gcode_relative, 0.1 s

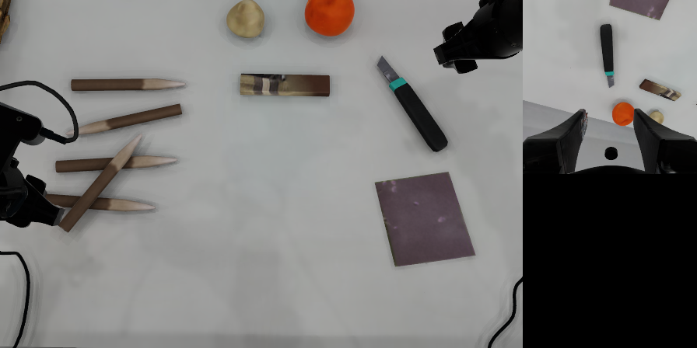R 432 -213 237, 35 15 -92, -42 91 -1, 53. L 242 311 202, 35 1 -94, 33 93 14, 30. Camera -12 14 861, 40 3 -92, 3 -100 -1

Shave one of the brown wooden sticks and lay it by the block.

T1 G91 G1 X7.6 Y1.7 Z-13.1 A-0.4 B0.9 C0.3 S53.1
T2 G91 G1 X3.3 Y-0.2 Z-8.8 A0.2 B1.7 C-1.0 S29.3
